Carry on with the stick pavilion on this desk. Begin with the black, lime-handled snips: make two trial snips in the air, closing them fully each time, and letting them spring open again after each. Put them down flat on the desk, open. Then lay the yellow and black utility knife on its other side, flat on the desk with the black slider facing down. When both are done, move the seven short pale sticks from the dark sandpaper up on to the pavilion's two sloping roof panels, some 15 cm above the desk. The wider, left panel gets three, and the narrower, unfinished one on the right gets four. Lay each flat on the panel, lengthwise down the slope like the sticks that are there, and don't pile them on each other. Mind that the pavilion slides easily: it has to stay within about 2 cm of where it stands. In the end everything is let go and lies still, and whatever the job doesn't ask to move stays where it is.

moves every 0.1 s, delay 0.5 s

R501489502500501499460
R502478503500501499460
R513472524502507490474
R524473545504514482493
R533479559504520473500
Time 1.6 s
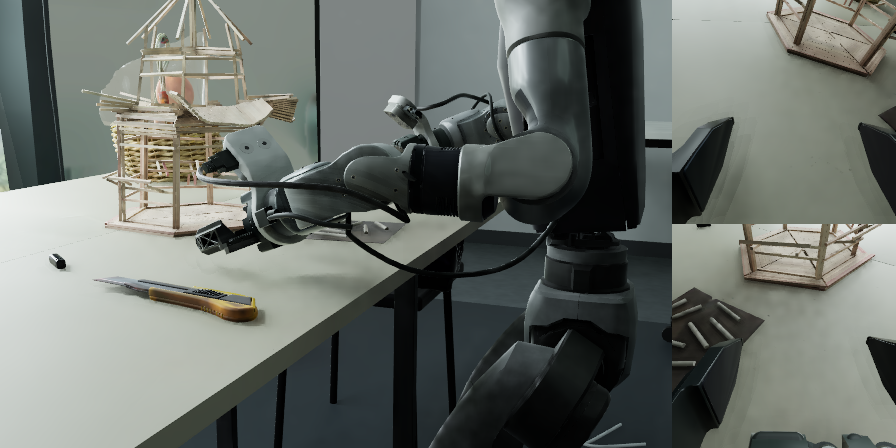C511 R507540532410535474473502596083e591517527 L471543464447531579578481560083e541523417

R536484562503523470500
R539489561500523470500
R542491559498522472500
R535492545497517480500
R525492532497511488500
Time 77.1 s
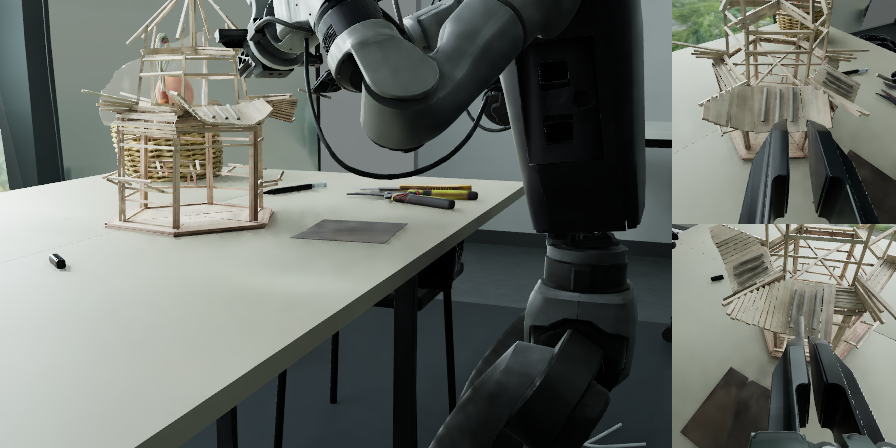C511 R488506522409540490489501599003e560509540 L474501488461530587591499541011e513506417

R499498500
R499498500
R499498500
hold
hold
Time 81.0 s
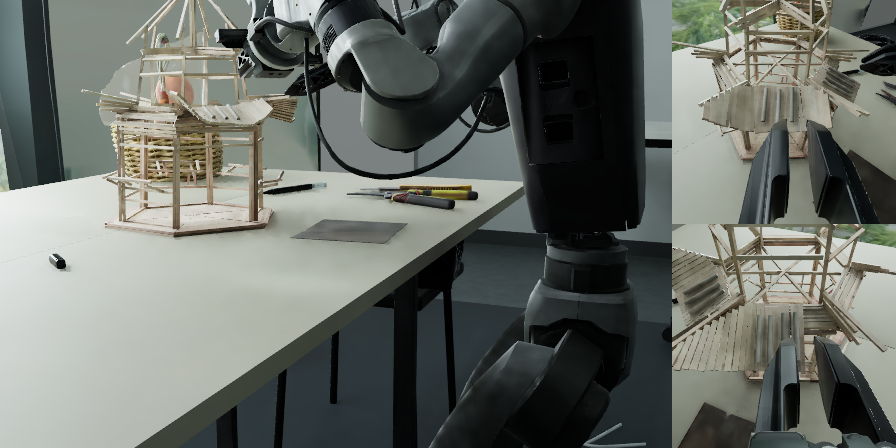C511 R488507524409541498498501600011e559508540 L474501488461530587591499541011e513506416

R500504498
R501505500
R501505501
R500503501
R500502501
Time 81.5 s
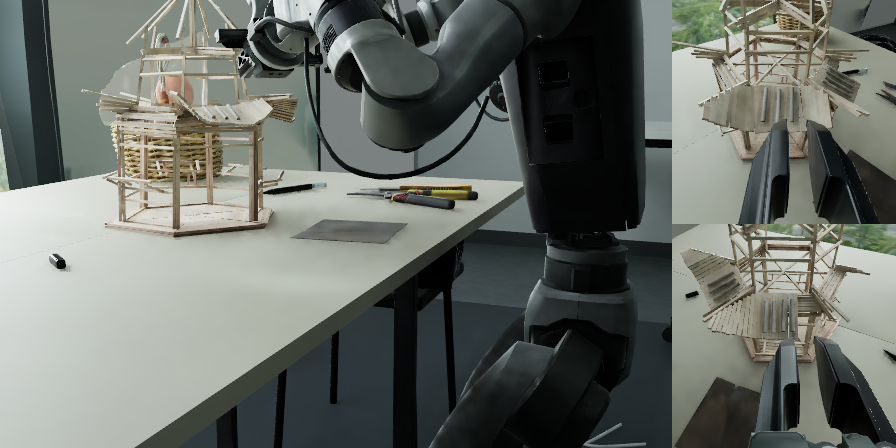C511 R496501524408539496496500600011e565505545 L474501488461530587591499541011e513506416

hold
hold
hold
hold
hold
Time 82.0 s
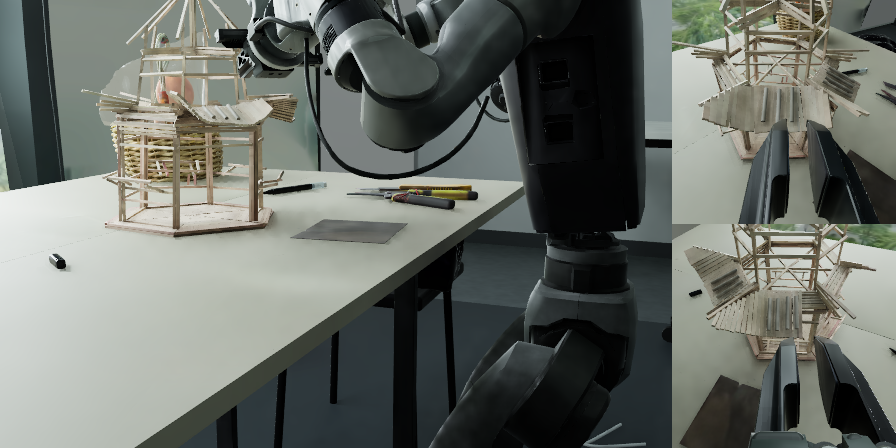C511 R496502524409541496496501600011e566505545 L474501488461530587591499541011e513506416

hold
hold
hold
hold
hold
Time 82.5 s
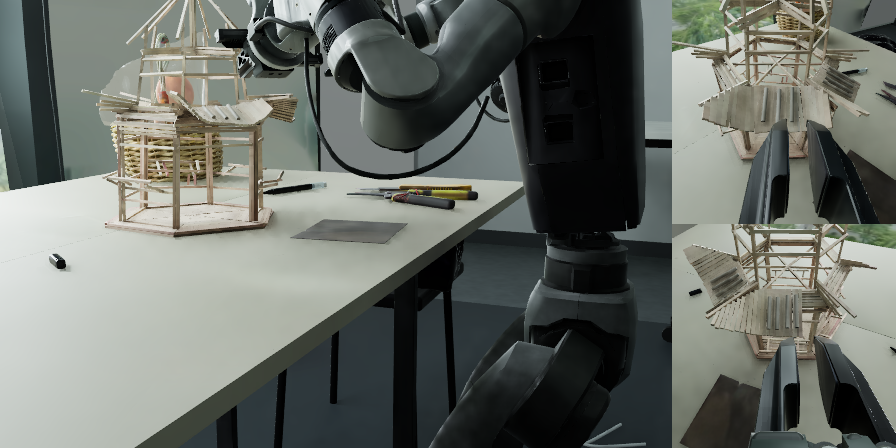C511 R496502524409541496496501600011e566505545 L474501488461530587591499541011e513506416

hold
hold
hold
hold
hold
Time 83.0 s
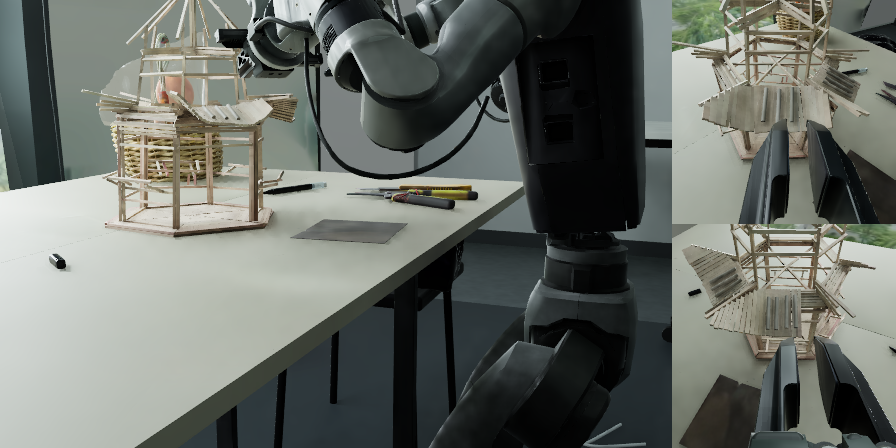C511 R496502524409541496496501600011e566505545 L474501488461530587591499541011e513506416

done
